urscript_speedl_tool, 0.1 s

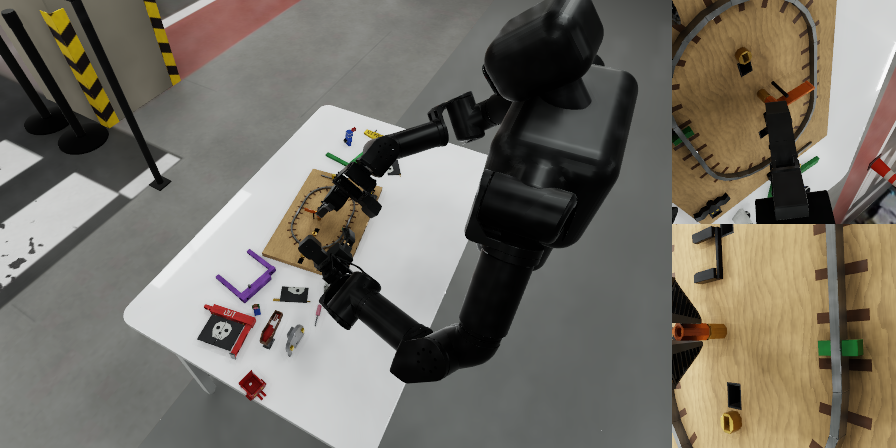R -52 1030 885, -47 86 20, -41 -1 -91, 12. L -9 998 756, -8 42 90, 72 -61 34, 100. Camera 1082, 0 78 63, 100 0 0

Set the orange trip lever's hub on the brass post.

speedl(in_tool([0.000, 0.000, 0.000, 0.00, 0.00, 0.00]), a=5) # right
rq_move(255) # right
speedl(in_tool([0.000, 0.000, 0.000, 0.00, 0.00, 0.00]), a=5) # left
rq_move(0) # left
